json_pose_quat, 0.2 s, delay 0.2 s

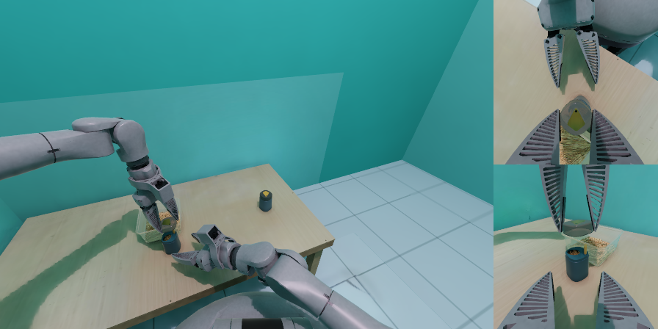R 463 249 72, 45 78 -43, 86 -50 -1, 84. L 498 304 149, -1 -10 -99, -81 59 -5, 55. Base. Camera 35 27 684, 84 1 -54, 0 -100 -1
{"right": {"position": [0.463, 0.249, 0.072], "rotation": [0.271, -0.736, -0.420, -0.458], "gripper": 0.084}, "left": {"position": [0.498, 0.304, 0.149], "rotation": [0.028, 0.452, -0.890, 0.041], "gripper": 0.055}, "base": [0.000, 0.000, 0.000]}

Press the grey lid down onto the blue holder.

{"right": {"rotation": [0.270, -0.736, -0.420, -0.458], "gripper": 0.086}, "left": {"position": [0.497, 0.316, 0.145], "rotation": [0.013, 0.426, -0.904, 0.003], "gripper": 0.044}}
